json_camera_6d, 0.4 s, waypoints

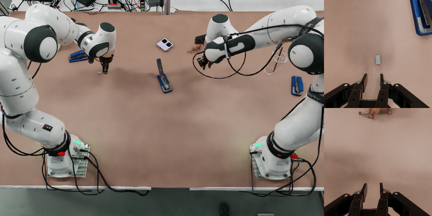R 260 -240 1258, 1 42 91, 95 -28 12, 32. L -344 -230 1315, -24 43 87, -6 -90 42, 32. Camera 1137, -1 -42 -91
{"right": {"position": [0.260, -0.240, 1.258], "rotation": [-0.307, -0.861, 0.405, 0.952, -0.284, 0.117], "gripper": 0.032}, "left": {"position": [-0.344, -0.230, 1.315], "rotation": [-0.968, -0.051, -0.247, -0.060, -0.904, 0.424], "gripper": 0.032}}

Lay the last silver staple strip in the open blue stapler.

{"right": {"position": [0.260, -0.240, 1.258], "rotation": [-0.307, -0.861, 0.405, 0.952, -0.284, 0.117], "gripper": 0.032}, "left": {"position": [-0.372, -0.240, 1.313], "rotation": [-0.946, 0.024, -0.324, -0.165, -0.895, 0.415], "gripper": 0.032}}
